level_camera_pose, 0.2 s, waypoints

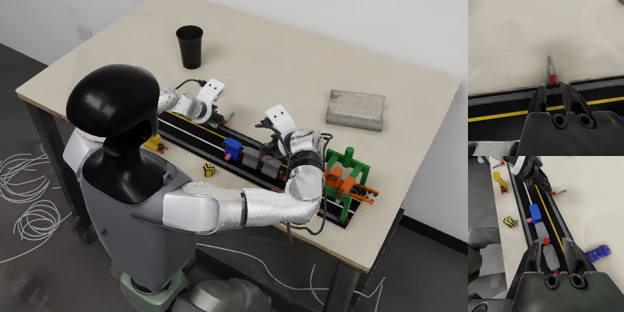R 82 831 802, -46 66 60, 79 0 61, 32. L -45 889 967, 43 75 51, 76 0 -65, 22. Camera 923, 0 73 68, 100 0 0
R520708451454566560579500561032 L489722492543575551576500435022

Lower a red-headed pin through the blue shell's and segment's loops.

R521707451454565561580500560033 L490721492535576555584500445023
